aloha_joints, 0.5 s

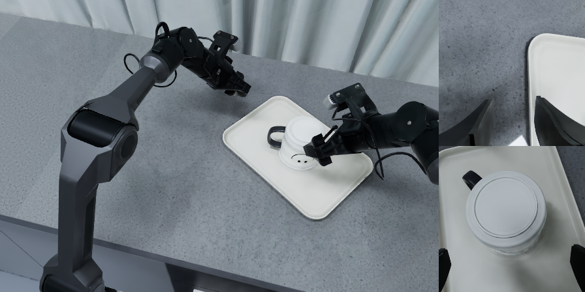R joints 17 95 -80 26 50 -40, 386 -95 116, 37 47 -80, 72 -69 -7, 98. L joints -8 120 -110 -32 57 29, 513 122 78, 39 -48 -79, -50 -83 25, 34. Camera -114 -4 720, 57 16 -81, 27 -96 0
[-0.141, 2.101, -1.914, -0.550, 0.991, 0.514, 0.34, 0.292, 1.654, -1.404, 0.461, 0.878, -0.692, 0.99]

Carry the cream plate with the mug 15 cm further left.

[-0.141, 2.101, -1.914, -0.550, 0.991, 0.514, 0.34, 0.340, 1.506, -1.231, 0.104, 0.850, 0.299, 0.34]
